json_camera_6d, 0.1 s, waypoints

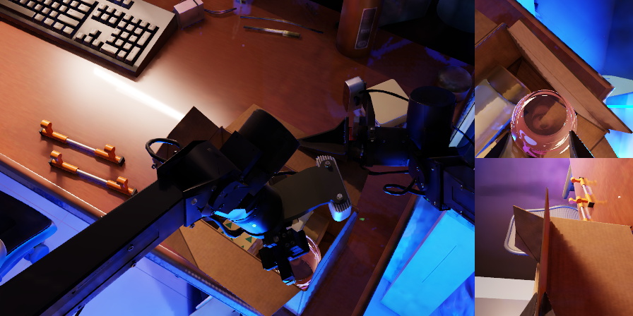R 100 -21 877, -99 -4 14, 11 39 92, 3. L 76 100 765, 51 38 77, 22 81 -54, 41. Camera 874, -2 -52 -86
{"right": {"position": [0.100, -0.021, 0.877], "rotation": [0.094, -0.922, 0.377, 0.111, 0.386, 0.916], "gripper": 0.003}, "left": {"position": [0.076, 0.100, 0.765], "rotation": [0.832, -0.447, -0.328, 0.220, 0.809, -0.544], "gripper": 0.041}}

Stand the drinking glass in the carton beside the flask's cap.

{"right": {"position": [0.100, -0.021, 0.877], "rotation": [0.100, -0.921, 0.377, 0.112, 0.387, 0.915], "gripper": 0.000}, "left": {"position": [0.074, 0.096, 0.765], "rotation": [0.832, -0.447, -0.329, 0.229, 0.817, -0.530], "gripper": 0.040}}
